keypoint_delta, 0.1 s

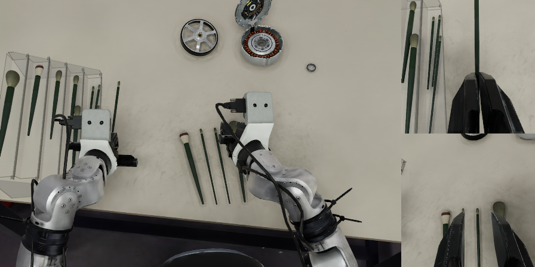R 41 753 385, -28 52 81, 95 29 15, 27. L -182 758 368, 6 62 78, 100 -2 -7, 3. Camera 849, -2 90 44, 100 2 0

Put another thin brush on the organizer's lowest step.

R494510502523525499536514493 L496509506456513493465507489
